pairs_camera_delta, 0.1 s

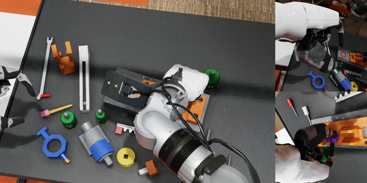R 79 11 765, -2 41 91, 42 -83 38, 11, tips 10 89 181, 0 117 179, -11 82 116, -28 85 117, -46 87 119. L -193 25 590, 75 38 54, -36 92 -16, 40, tips 6 -73 186, -4 -131 182, -16 -84 118, -33 -83 117, -51 -87 118. Camera 765, 0 -41 -91

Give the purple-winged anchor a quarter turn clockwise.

R: position x=-1 y=+0 z=-1 rotation rx=+0.0 ry=+0.1 rz=+0.0 grip=+6 thumb thumb_x=+0 thumb_y=+0 thumb_z=+0 index index_x=+0 index_y=+0 index_z=+0 | L: position x=+0 y=+0 z=+0 grip=-1 thumb thumb_x=+0 thumb_y=+1 thumb_z=+0 index index_x=+0 index_y=+0 index_z=+0 middle middle_x=+0 middle_y=+0 middle_z=+0
